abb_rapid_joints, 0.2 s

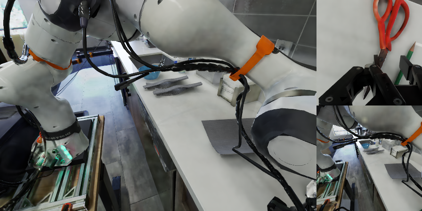R joints -24 46 -26 -80 23 123 -79, 535 -499 63, 1 -1 -100, -40 92 -1, 38. Camera 275 -537 475, 16 82 -55, 97 -22 -4
MoveAbsJ [-23.7,45.9,-26.1,-80.1,22.7,122.7,-78.8], vmax, fine, tool0;
g_MoveTo 38.4;

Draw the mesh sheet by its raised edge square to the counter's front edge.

MoveAbsJ [-25.0,45.2,-24.6,-76.1,25.6,110.1,-71.6], vmax, fine, tool0;
g_MoveTo 38.5;
